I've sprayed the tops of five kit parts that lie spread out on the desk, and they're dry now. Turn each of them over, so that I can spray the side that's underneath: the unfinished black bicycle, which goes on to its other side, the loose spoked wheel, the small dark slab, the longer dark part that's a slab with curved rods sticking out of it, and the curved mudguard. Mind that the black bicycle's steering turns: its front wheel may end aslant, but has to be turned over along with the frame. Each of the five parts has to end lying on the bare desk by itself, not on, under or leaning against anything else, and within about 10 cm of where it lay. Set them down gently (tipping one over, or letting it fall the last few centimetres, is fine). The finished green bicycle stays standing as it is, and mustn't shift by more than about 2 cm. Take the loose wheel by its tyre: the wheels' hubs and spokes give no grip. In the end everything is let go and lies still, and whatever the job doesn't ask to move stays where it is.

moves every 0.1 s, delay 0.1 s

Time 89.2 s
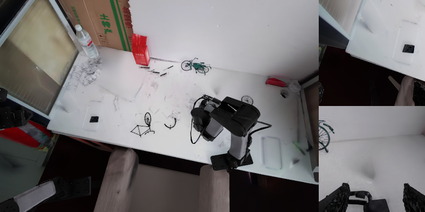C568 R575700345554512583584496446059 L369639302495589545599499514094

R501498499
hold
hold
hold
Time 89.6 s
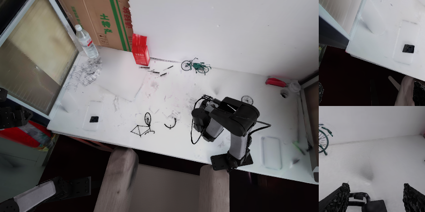C568 R575699345555511583584498445059 L369639302495589545599499514094

hold
R491500495498494500506
R482500489497488500506
R473499483495482500508
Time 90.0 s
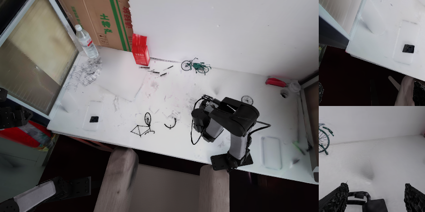C568 R573700343552511585586496449064 L369639302495589545599499514094

R467496482495478502505
R463495482494476503508
R463499481493475502506
R463502480492475500509
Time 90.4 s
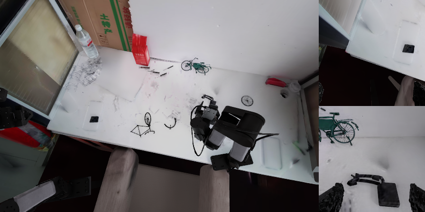C568 R563697336531514594595496469074 L369639302495589545599499514094

R463504479491475499506
R463504478491474499508
R463504478490474499505
R464505477490474498508
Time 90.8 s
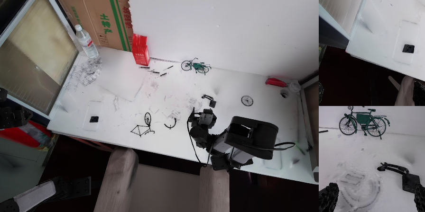C568 R552697329506520598600496494084 L369639302495589545599499514094

R463505476490474497506
R463507475490473496507
R464507474490473496500
R464507474490473495500
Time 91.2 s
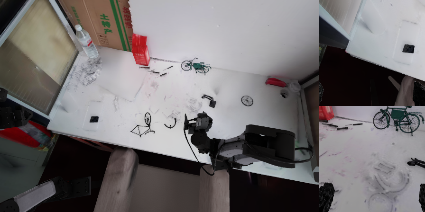C568 R541696322482526595598497519094 L369639302495589545599499514094

R464506474491473496500
R473507480493479495500
R476506482494481496500
R478504484494483497500
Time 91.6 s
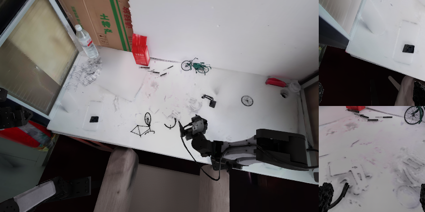C568 R533697316465532588592496538094 L369639302495589545599499514094

R477501484495483498500
R479500486495485499500
R480499487496487499500
R481498489497488500500
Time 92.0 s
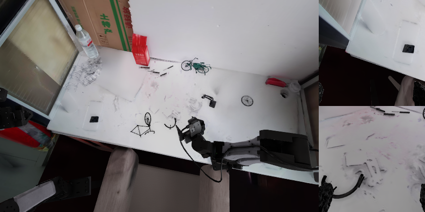C568 R529699313456536582587496548094 L369639302495589545599499514094

R481496489497489501500
R481494490497489502500
R481493490497489502500
R481492491498490502500
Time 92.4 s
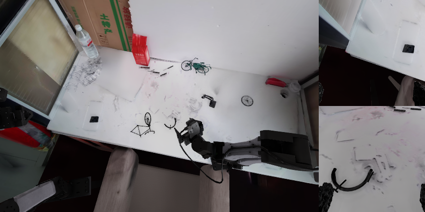C568 R527699311451539578584496554094 L369639302495589545599499514094

R483492493498492502500
R485492495499494503500
R487491496499495503500
R487491497499495503500
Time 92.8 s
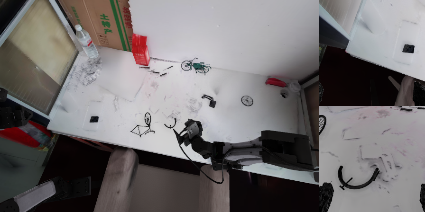C568 R526700310449540577582496557094 L369639302495589545599499514094

R488491497499495503500
R488491497499496503500
R490492498499497503500
R494495499
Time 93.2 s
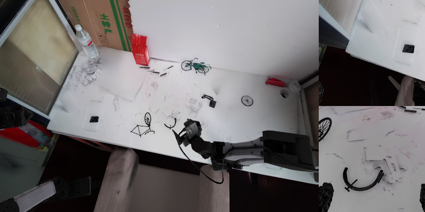C568 R524698309446539575581498559094 L369639302495589545599499514094

R498498499
hold
hold
hold
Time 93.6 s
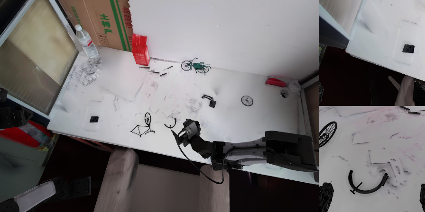C568 R523698309445539574580499560094 L369639302495589545599499514094

hold
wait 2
R492504510501503500500
R484510518501506500500
R477516526501509501500
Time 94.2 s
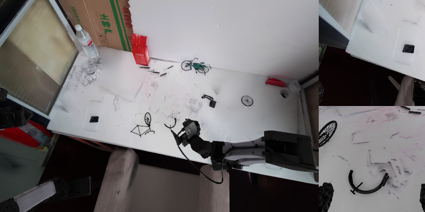C568 R521700310447542574581497559094 L369639302495589545599499514094

R474514530501511504500
R477510527502510507500
R482508524503510507500
R493508517503508507500
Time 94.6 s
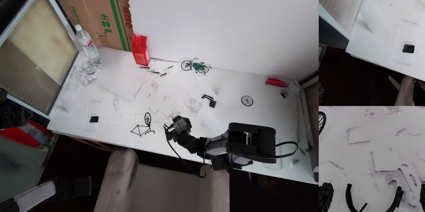C568 R512707317453543577584495554094 L369639302495589545599499514094

R499508513502507506500
R503508509502506506500
R504508507502506505500
R504507506502505505500
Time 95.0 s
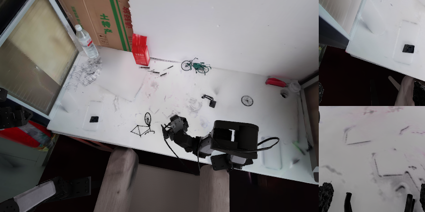C568 R511711319453541578585496553094 L369639302495589545599499514094

R505508506501505504500
R506508505501504502500
R508508504500504501500
R509508504500504500500
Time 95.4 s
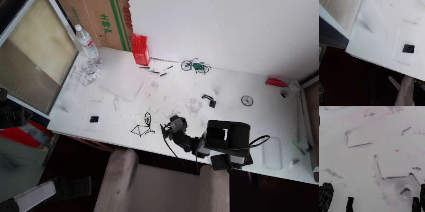C568 R510711319452539579585499552094 L369639302495589545599499514094

R509507503500504499500
R509507503500504499495
R509507503500504499495
R509507503500504499490
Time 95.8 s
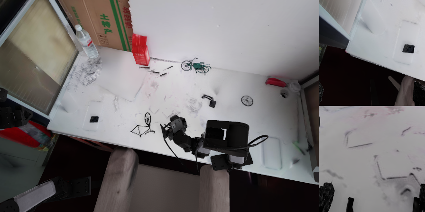C568 R510711320452538579586500551089 L369639302495589545599499514094

R509507503500503498490
R508507501500502497490
R506507500499501497490
R505506499499500497490
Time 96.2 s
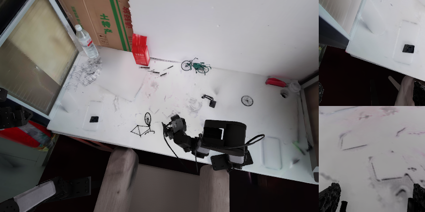C568 R511711321455536581588501548074 L369639302495589545599499514094

R504506498498499497490
R504506498498499497490
R504506497498499497495
R503506497499499497495
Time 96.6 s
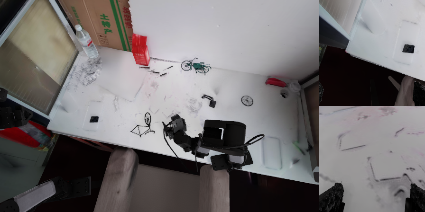C568 R511711321455536582588501548072 L369639302495589545599499514094

R503499498499499497495
R503491498499499497505
R502480498499499497500
R500470498
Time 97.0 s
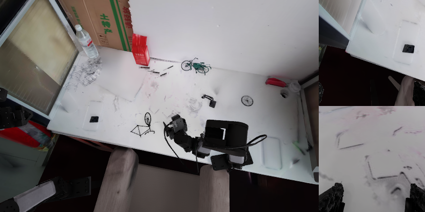C568 R513711320457539581588498548072 L369639302495589545599499514094

R495472499
R491477500501498504500
R490485500501498504500
R488484501502498506500
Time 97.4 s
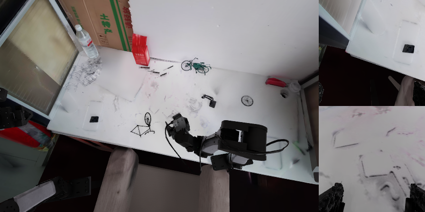C568 R515709320459543580588494548072 L369639302495589545599499514094

R487481502503498508500
R485479502503498509500
R486479502503499509500
R487480503503499509500
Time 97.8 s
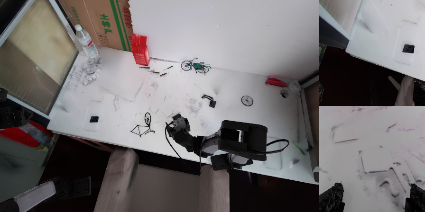C568 R515708320459544580587494548072 L369639302495589545599499514094

R488483502503499507500
R490488502502499505500
R494493501501500503500
R497496500
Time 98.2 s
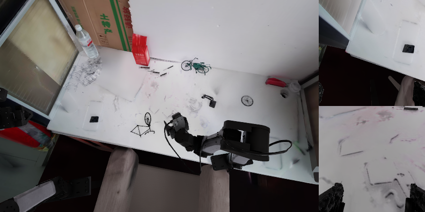C568 R512704320456539581587498549072 L369639302495589545599499514094

hold
hold
hold
hold
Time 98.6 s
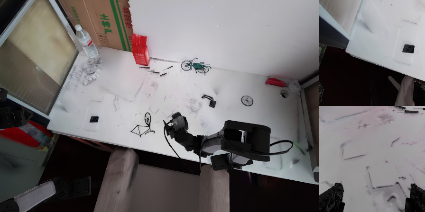C568 R512703321455539581587499549072 L369639302495589545599499514094

R501502500
R501502500
R502502500
R502502500
R502502500
R502502500
R502502500496501499500
R502502499492503498500
R502502498486504498500
R502504497481505498500
R506511495476505496500
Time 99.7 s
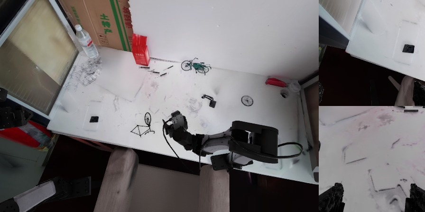C568 R510700321457544579589505546072 L369639302495589545599499514094

R509517494473506494500
R511520492470506492500
R512521490469506492500
R513519488468506493500
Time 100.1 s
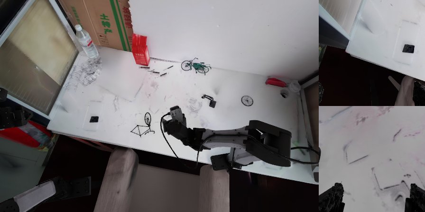C568 R510700321463561570592513537072 L369639302495589545599499514094

R513519486468506493500
R513517485468506493500
R511515485468506494500
R512517485467506493500
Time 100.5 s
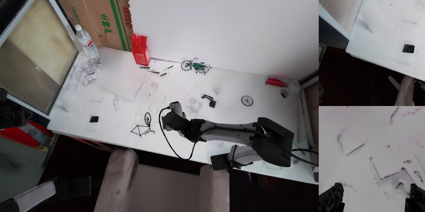C568 R510700321468578554594520527072 L369639302495589545599499514094

R512519484467506493500
R513523482466506492500
R513524479465506492500
R513522479465506492500
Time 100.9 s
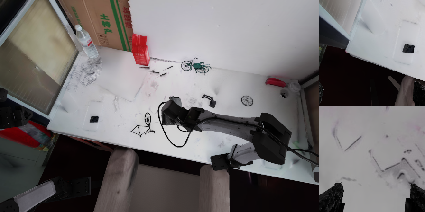C568 R511700321472590534596524514072 L369639302495589545599499514094

R512519479465506493500
R512518479465506493500
R511517478465506493500
R511517477464506493500
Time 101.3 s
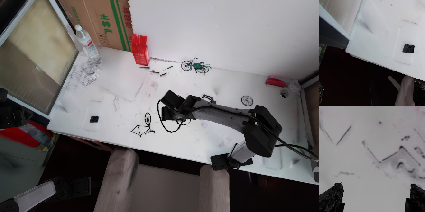C568 R511701321476596512597524501072 L369639302495589545599499514094

R511516476464506493500
R512515475464506493500
R512513475463507494500
R511512474463507494500
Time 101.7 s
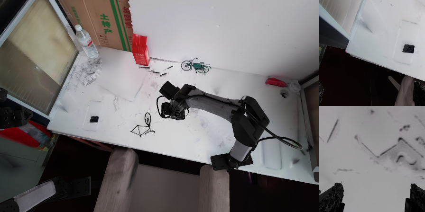C568 R511703320478597488597521489072 L369639302495589545599499514094

R511511474462507494500
R511510473462507494500
R511509472462507494500
R511508472464506495500
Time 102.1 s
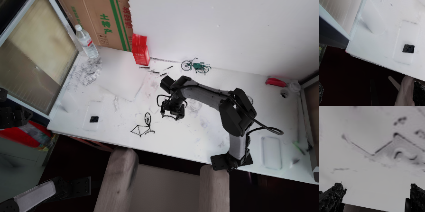C568 R511705319478591465596514476072 L369639302495589545599499514094

R510507472466505495500
R509508473469504496500
R508508475472504496500
R509506477476503496500
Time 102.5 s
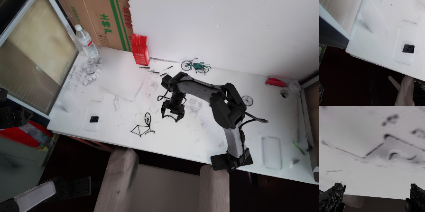C568 R512708317478583449595507470072 L369639302495589545599499514094

R508503479481502497500
R508501481484502497500
R507500482486501497522
R507501482486501497522
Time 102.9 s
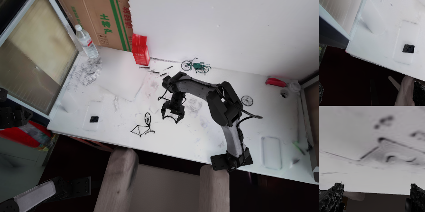C568 R512708316478580445595505469080 L369639302495589545599499514094

R508501483487501497514
R508502485488501496500
R507500488491501497500
R505499491494501497500
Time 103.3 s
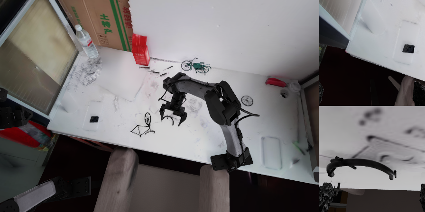C568 R513709313478575438595501468093 L369639302495589545599499514094

R503498495497500498500
R502499497
hold
hold
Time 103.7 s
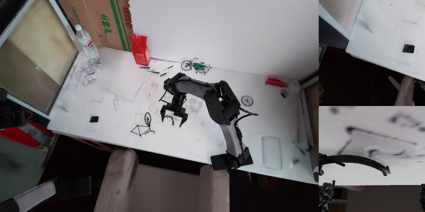C568 R514708312479574436595498468093 L369639302495589545599499514094

hold
hold
R502494500507498500500 L504507503497495497496
R504487499512496499500 L508514505495490494500
R507478498520493499500 L511523508491484490493
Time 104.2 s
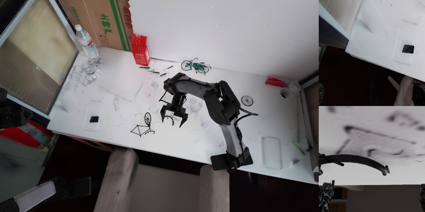C568 R515708311480574436595497468093 L370640302496589545599496517091

R508468499527491499500 L513531509488480488495
R506463502531491500500 L512534510487477487493
R507465505532491499500 L512535509487476487495
R509470506532492498500 L512532509487475487493
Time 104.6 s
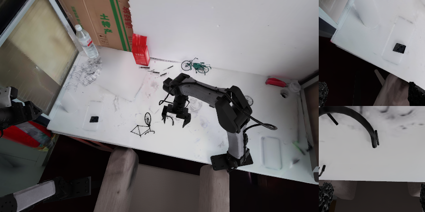C568 R517697308486586451598503478093 L375649305502594533593486534082

R510473507532493497500 L513532510488475487495
R509473508532493498500 L514532512488475487493
R508472510532494499500 L515533511488475486495
R505481512525497500500 L516532512488475486493
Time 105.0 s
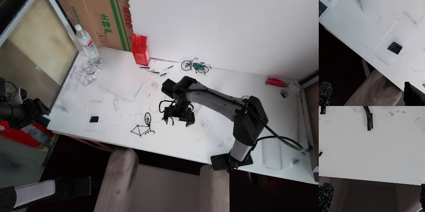C568 R520689306492595471599505490093 L378658308506597522581482556073

R503489514518499501500 L519532512488476485495
R500496515513501501500 L521532512488477484493
R499498513510501502500 L522532512488477484495
R497498512510501503500 L523532511487477483493
